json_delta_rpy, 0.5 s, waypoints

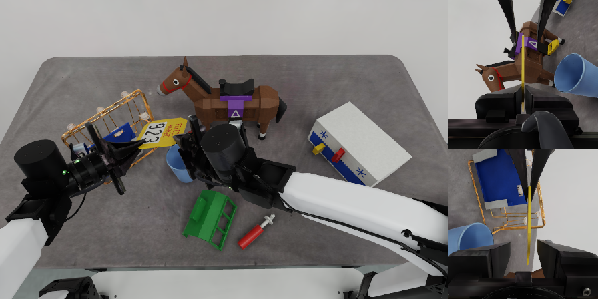R 299 100 220, 62 67 -42, 43 15 89, 34. L 307 188 210, 66 -72 -21, -42 -13 -90, 3. Camera -5 8 695, 52 -1 -85, -1 -100 0

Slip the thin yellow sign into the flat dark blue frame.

{"right": {"position": {"x": 5.5, "y": 6.9, "z": 1.1}, "rotation": {"roll": 0.5, "pitch": -0.2, "yaw": 0.1}, "grip": 0.00}, "left": {"position": {"x": 0.1, "y": 0.0, "z": 0.2}, "grip": 0.00}}
